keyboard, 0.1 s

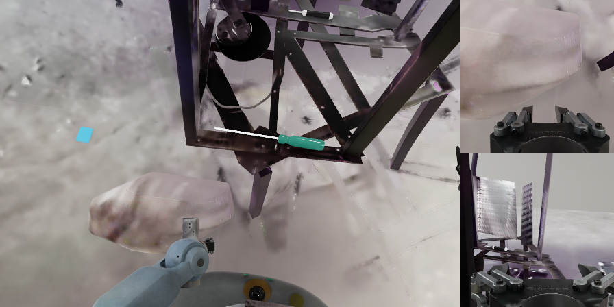R 428 642 238, -12 23 97, 99 -1 12, 104. L -84 1244 147, 5 97 26, 100 -5 0, 34. Camera 1384, 0 95 32, 100 0 0

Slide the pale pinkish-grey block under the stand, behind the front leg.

L> d1 f15 w1 q1 l1 x34
